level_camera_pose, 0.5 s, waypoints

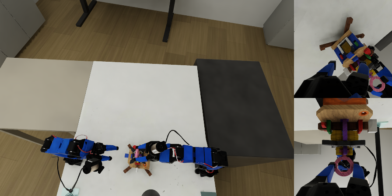R -18 625 94, -90 42 10, -11 -1 -99, 34. L -134 680 95, 72 68 -10, 56 -49 66, 45. Camera 824, 2 88 47, 100 -2 0
R495656274410542510489499401034 L467670274572568490556451566045

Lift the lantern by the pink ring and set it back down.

R496651274410542510489499401000 L467669274572568490556451566046
